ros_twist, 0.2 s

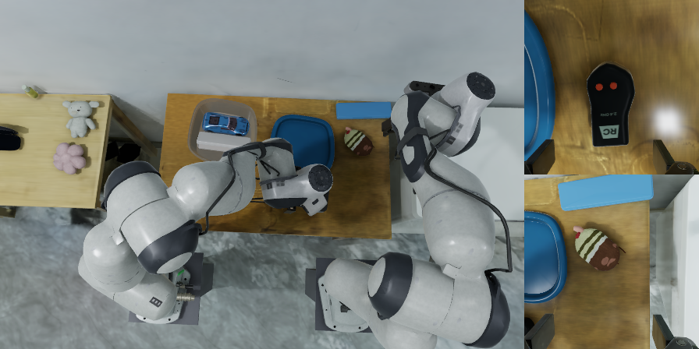R 438 -413 253, 0 14 -99, -3 -99 -14, 88. L 287 -95 67, 5 18 -98, -99 10 -3, 88. Camera 69 -19 1358, 21 0 -98, 4 -100 0

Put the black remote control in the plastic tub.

right_twist: {linear: {x: 0.000, y: 0.000, z: 0.000}, angular: {x: 0.00, y: 0.00, z: 0.00}}
right_gripper: {position: 0.088}
left_twist: {linear: {x: 0.000, y: 0.000, z: 0.000}, angular: {x: 0.00, y: 0.00, z: 0.00}}
left_gripper: {position: 0.088}
